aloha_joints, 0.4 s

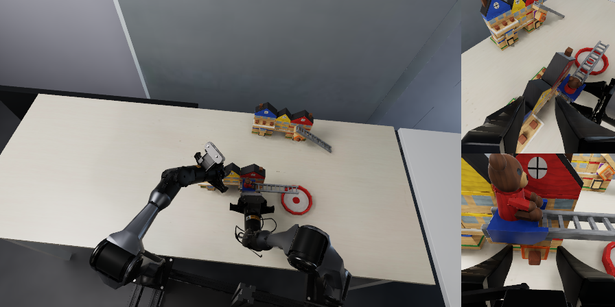R joints 76 115 -45 80 -55 -25, 291 -20 74, 91 5 -42, 5 -100 -3, 56. L joints -24 74 -57 -42 36 53, 315 92 224, 52 -55 -65, -73 -68 -2, 36. Camera -120 43 1056, 51 3 -86, 10 -99 3
[-0.425, 1.288, -0.988, -0.726, 0.630, 0.923, 0.37, 1.335, 2.014, -0.788, 1.402, -0.960, -0.440, 0.58]

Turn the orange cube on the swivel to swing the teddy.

[-0.425, 1.288, -0.988, -0.726, 0.630, 0.923, 0.37, 1.334, 2.014, -0.788, 1.401, -0.958, -0.440, 0.25]
